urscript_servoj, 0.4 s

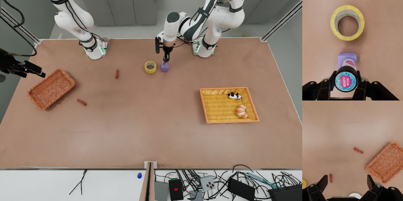R joints 1 0 -1 -88 2 84 1, 532 -519 467, -8 3 -100, -3 -100 -2, 89. L joints -19 -10 -49 -150 -14 143 34, 175 139 135, -2 -1 -100, -100 -1 2, 47. Camera 822 25 938, -33 -1 -94, 0 100 -1
servoj([0.0102, 0.0017, -0.0187, -1.5379, 0.0294, 1.4691, 0.0238]) # right
rq_move(2) # right
servoj([-0.3322, -0.1810, -0.8543, -2.6246, -0.2411, 2.4984, 0.5884]) # left
rq_move(121) # left

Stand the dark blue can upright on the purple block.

servoj([-0.3221, -0.1701, -0.8624, -2.6168, -0.1910, 2.4979, 0.5421]) # left
rq_move(238) # left
